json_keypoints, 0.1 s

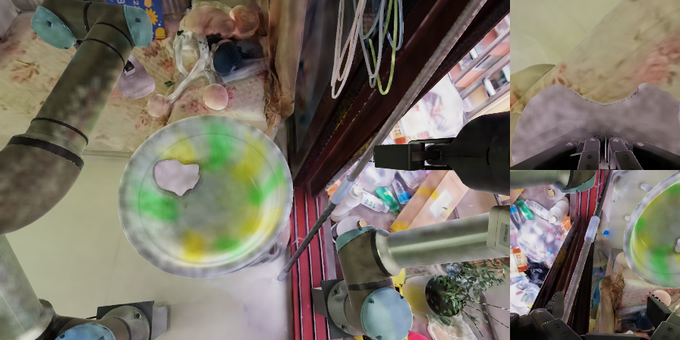R 257 -257 866, 46 -1 -89, 1 100 -1, 88. L 759 303 526, 1 -1 -100, 80 60 0, 6. Camera 117 -9 1174, 39 -9 -92, -10 -99 5
{"right": {"points": [201.8, -255.6, 972.3, 256.8, -310.9, 866.4, 257.7, -203.4, 865.4]}, "left": {"points": [758.5, 303.4, 646.3, 769.8, 310.7, 526.3, 748.7, 294.8, 526.3]}}

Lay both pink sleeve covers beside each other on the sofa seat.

{"left": {"points": [807.7, 375.4, 601.9, 814.9, 381.6, 481.8, 800.1, 368.2, 481.9]}}
